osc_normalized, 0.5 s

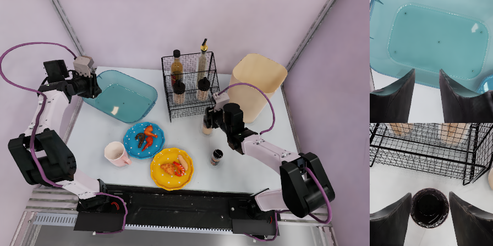R 375 -119 136, 82 40 -40, 44 -90 0, 48. L 431 386 206, 78 -20 -59, -24 -97 1, 31. Camera -114 -8 864, 51 0 -86, 4 -100 2

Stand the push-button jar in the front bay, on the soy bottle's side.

[0.003, -0.001, 0.054, 0.010, -0.005, 0.001, 0.70, 0.000, 0.000, 0.000, 0.000, 0.000, 0.000, 0.31]
